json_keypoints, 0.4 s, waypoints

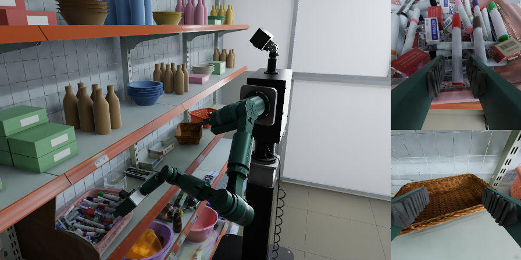R 450 -440 125, 94 4 -33, 3 -100 -3, 80. L 408 615 90, 71 1 -70, 1 -100 -1, 29. Camera -225 1396 779, 35 -87 -34, -93 -37 0
{"right": {"points": [337.0, -444.5, 164.7, 448.4, -389.8, 126.0, 451.7, -489.7, 123.5]}, "left": {"points": [322.8, 613.2, 174.1, 408.3, 590.1, 89.5, 407.7, 639.6, 89.8]}}

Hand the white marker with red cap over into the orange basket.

{"right": {"points": [337.0, -444.4, 164.6, 448.4, -389.7, 125.9, 451.7, -489.6, 123.5]}, "left": {"points": [322.9, 613.2, 173.9, 408.3, 604.7, 89.4, 408.1, 624.7, 89.6]}}
